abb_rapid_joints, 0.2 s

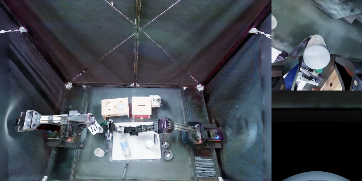R joints -3 59 -23 1 -35 -1, 32 280 57, 6 100 -5, -100 6 0, 48. L joints 9 -30 47 0 72 156, 31 277 133, 0 -1 -100, 85 52 0, 51. Camera -229 18 1237, 45 -2 -89, 1 -100 2
T_ROB_R: MoveAbsJ [-2.6,58.7,-22.6,1.2,-34.6,-1.4], vmax, fine, tool0;
T_ROB_R: g_MoveTo 47.6;
T_ROB_L: MoveAbsJ [8.5,-29.9,47.2,0.4,71.7,156.3], vmax, fine, tool0;
T_ROB_L: g_MoveTo 51.0;

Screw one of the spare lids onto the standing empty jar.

T_ROB_R: MoveAbsJ [-2.6,58.6,-22.3,1.4,-34.4,-1.5], vmax, fine, tool0;
T_ROB_R: g_MoveTo 37.0;
T_ROB_L: MoveAbsJ [8.6,-30.4,46.9,0.3,72.3,155.9], vmax, fine, tool0;
T_ROB_L: g_MoveTo 10.6;
